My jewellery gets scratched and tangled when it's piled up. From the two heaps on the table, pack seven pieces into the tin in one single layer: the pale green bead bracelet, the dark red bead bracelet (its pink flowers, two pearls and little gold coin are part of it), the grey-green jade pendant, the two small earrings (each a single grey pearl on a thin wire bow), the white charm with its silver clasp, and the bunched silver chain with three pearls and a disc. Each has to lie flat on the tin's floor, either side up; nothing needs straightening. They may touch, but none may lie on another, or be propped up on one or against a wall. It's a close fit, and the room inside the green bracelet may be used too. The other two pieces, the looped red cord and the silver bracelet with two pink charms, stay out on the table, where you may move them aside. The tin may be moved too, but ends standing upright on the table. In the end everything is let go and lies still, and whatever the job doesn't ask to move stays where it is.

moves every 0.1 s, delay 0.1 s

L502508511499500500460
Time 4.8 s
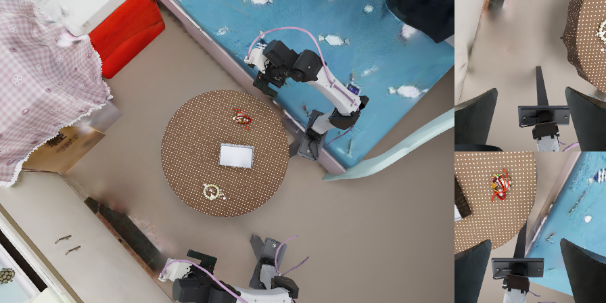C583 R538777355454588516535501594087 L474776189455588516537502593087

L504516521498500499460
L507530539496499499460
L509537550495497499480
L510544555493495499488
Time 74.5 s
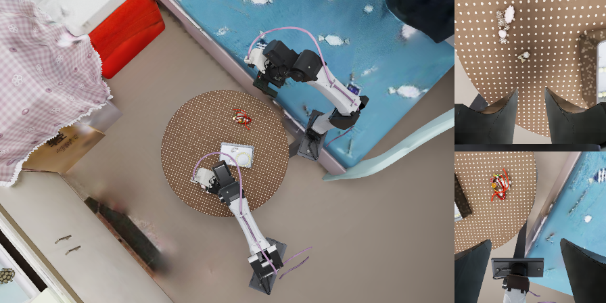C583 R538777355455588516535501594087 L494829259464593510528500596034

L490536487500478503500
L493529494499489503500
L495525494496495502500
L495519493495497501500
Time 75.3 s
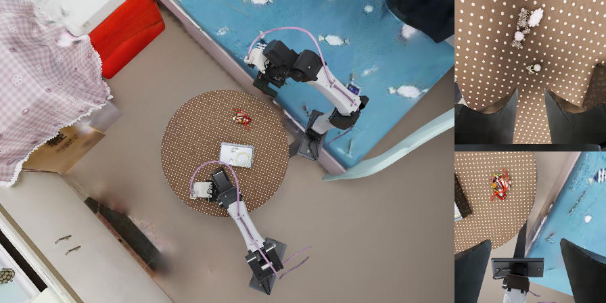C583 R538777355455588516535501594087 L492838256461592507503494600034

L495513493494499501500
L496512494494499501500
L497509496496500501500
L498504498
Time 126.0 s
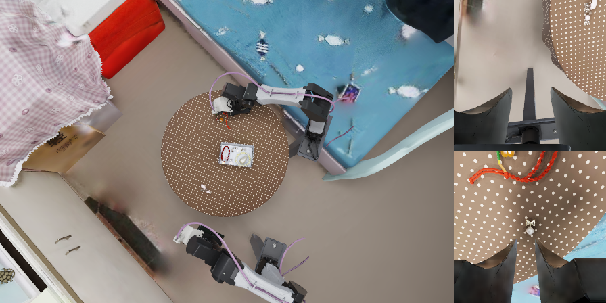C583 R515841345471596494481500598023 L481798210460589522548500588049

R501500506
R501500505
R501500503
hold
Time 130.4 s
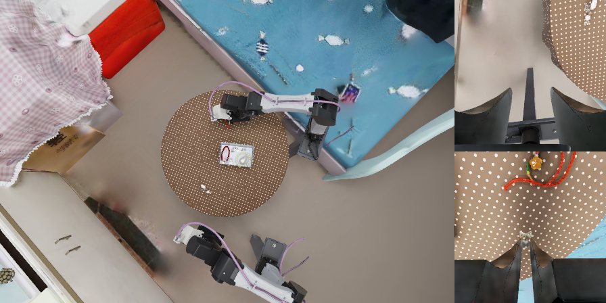C583 R513830332468595499487496599010 L481798210460589522548500588049

R481471426496526503500
R483488421495527501500
R485497420494528499500
R488509447496523500500
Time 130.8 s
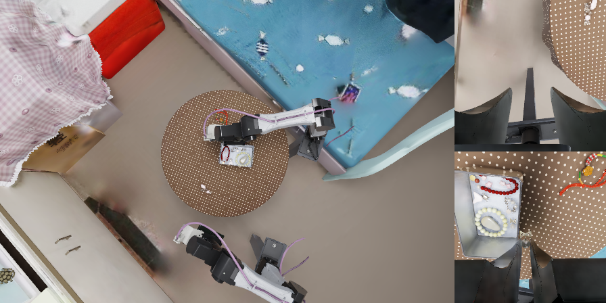C583 R509823305470595502503499600010 L481798210460589522548500588049

R491517473498518501500
R492515493499513502500
R495513500501509501500
R499509502501506500500
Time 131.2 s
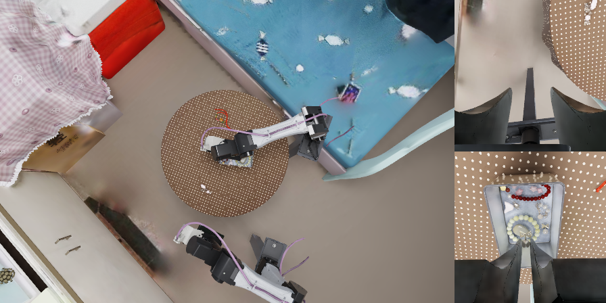C583 R507827294471596504516501599010 L481798210460589522548500588049

R499506502501504501500
R499503502501503501500
R499502502501503501500
R499501502
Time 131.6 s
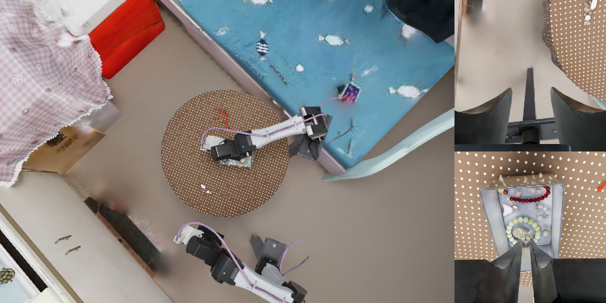C583 R507829295471596504518501598010 L481798210460589522548500588049

hold
hold
hold
hold
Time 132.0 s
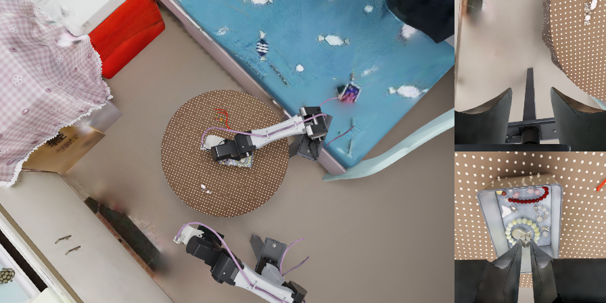C583 R506829295471596506520500598010 L481798210460589522548500588049

hold
hold
R500502498500499500500
R500506498500498500500
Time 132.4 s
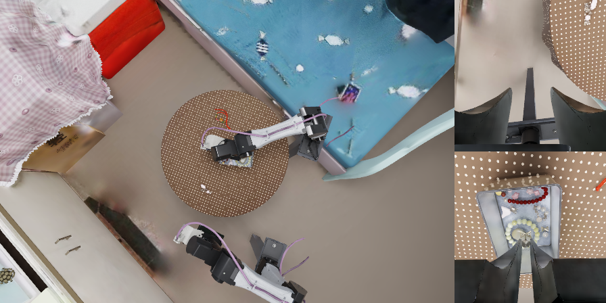C583 R506829295471595506521500598010 L481798210460589522548500588049

R500514498
R501521498
R502528498501498498500
R503532499501498497500
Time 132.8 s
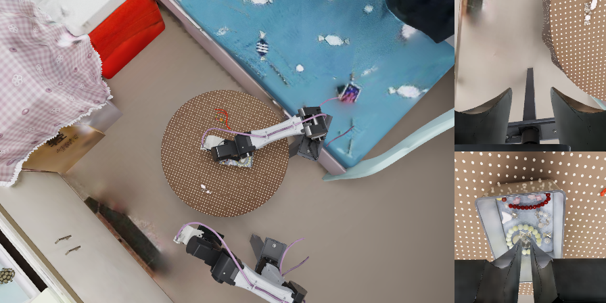C583 R505833295469595506521501598010 L481798210460589522548500588049

R504533499501498497500
R504530499501498497500
R503524499501498498500
R502520498500498498500
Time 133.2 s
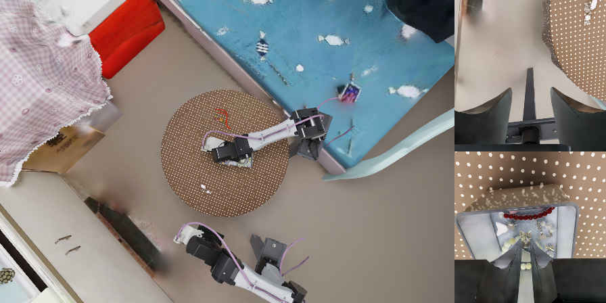C583 R506843295470595506521501598010 L481798210460589522548500588049

R502516498500498498500
R502514498500498498500
R503511498500498498500
R503509498500498498500
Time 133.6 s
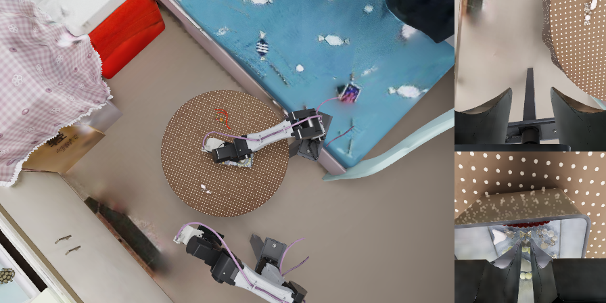C583 R506847295470595506521501598010 L481798210460589522548500588049

R502506498
R502505498
R502505498
R502505498
R502504498
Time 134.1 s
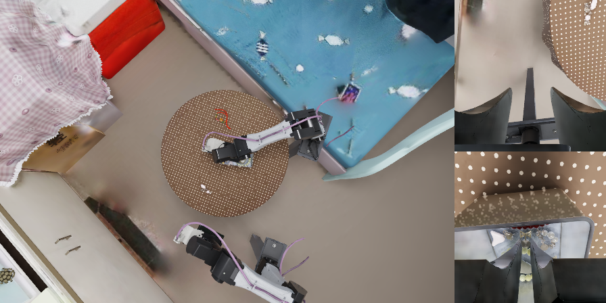C583 R506848295470595506521500598010 L481798210460589522548500588049

R502502498
R501501498
R501500498
hold
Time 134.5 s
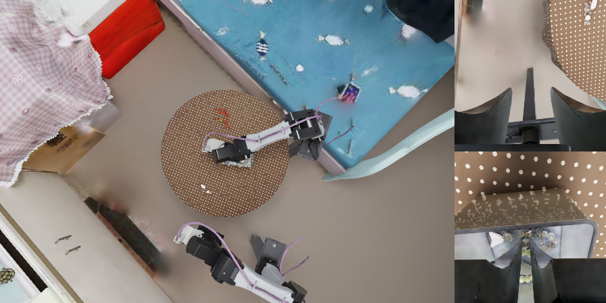C583 R506849295471595506520500598010 L481798210460589522548500588049

hold
hold
hold
hold
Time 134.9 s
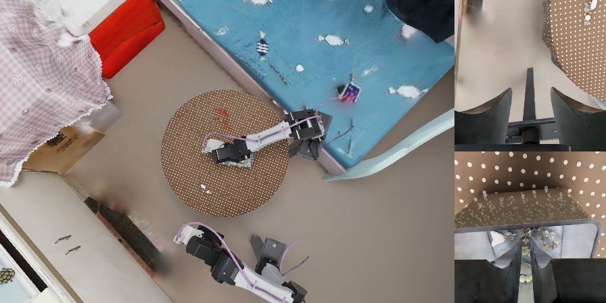C583 R506849295471596505520500598010 L481798210460589522548500588049

R500499500500500500506
R499498501500500501506
R498493500500500502505
R497488500500500504500
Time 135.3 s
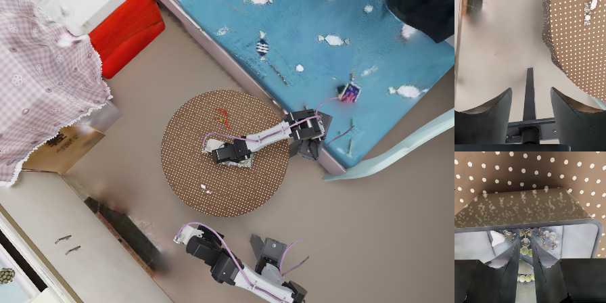C583 R506849295471596505519500598015 L481798210460589522548500588049

R495484500499500505500
R494480500499501506500
R493474499498501508500
R492469499498501509500
R490458499498501510500
R489451498498501509500
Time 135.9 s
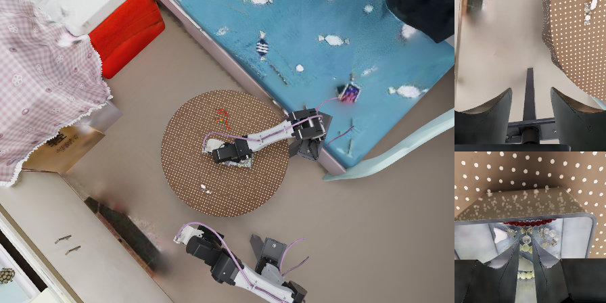C583 R506846294469595505519502598015 L481798210460589522548500588049

R489442498498501507500
R485433497498501509500
R493426498499491516513
R503424500501482522513
